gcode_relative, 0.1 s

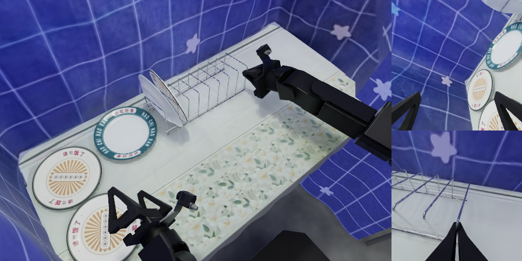R 580 -269 81, 89 11 -44, 15 -99 6, 2. L 431 201 163, 100 0 -1, -1 -43 -90, 98. Camera 204 205 707, 42 -32 -85, -60 -80 0

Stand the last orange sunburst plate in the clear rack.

T1 G91 G1 X0.0 Y0.0 Z0.0 A0.0 B0.0 C0.0 S0.0
T2 G91 G1 X-11.2 Y10.3 Z-12.2 A3.9 B2.3 C-0.1 S100.0
